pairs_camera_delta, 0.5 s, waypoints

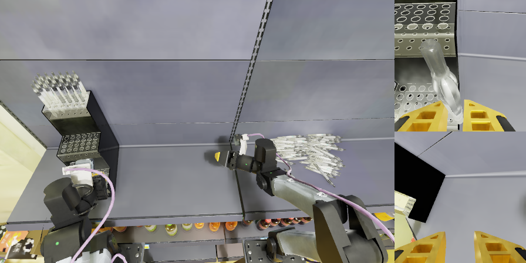R 86 93 760, -83 -19 53, 52 10 85, 20. L -333 143 643, -15 -42 90, 99 -11 12, 10. Camera 805, 3 -62 -78

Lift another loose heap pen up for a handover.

R: position x=+99 y=-3 z=+44 rotation rx=-35.5 ry=+20.6 rz=+26.9 grip=-1 | L: position x=-81 y=+26 z=+36 rotation rx=+1.4 ry=-11.9 rz=-13.3 grip=-10
